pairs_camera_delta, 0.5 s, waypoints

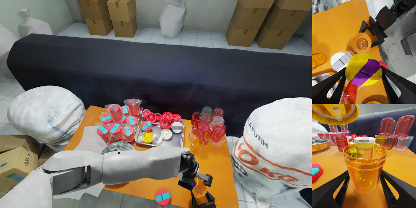R 236 489 783, -26 -66 70, 97 -20 17, 72. L 173 381 709, 25 73 63, -47 66 -58, 80. Base. Camera 965, 0 -66 -75

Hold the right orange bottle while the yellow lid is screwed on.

R: position x=-5 y=+9 z=+3 rotation rx=-0.1 ry=+0.1 rz=-0.1 grip=-41 | L: position x=+9 y=+9 z=+8 rotation rx=+0.5 ry=-0.4 rz=-0.2 grip=-41
